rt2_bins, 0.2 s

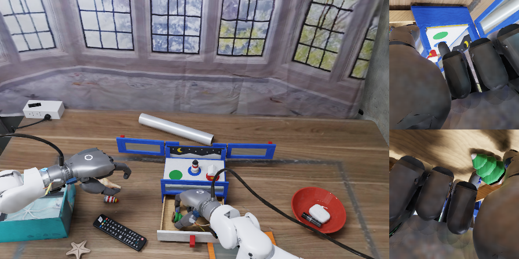R 496 54 37, 0 31 -95, -100 1 0, 35, tips -50 -138 237, -46 -183 236, -17 -140 136, 2 -141 135, 18 -144 125. L 537 220 150, 23 -34 -91, 81 -44 37, 32, tips -61 144 228, -59 185 227, -28 144 137, -6 148 132, 11 151 128. Camera -40 31 918, 72 -2 -69, 0 -100 3

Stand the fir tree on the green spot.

0 128 129 128 157 127 132 154 128 128 128 128 128 128 128 128 128 128 128 128 128 128 128 128 128 128 128 128 128 167 128 128 128 128 128 128 128 128 128 128 128 128 128 128 128
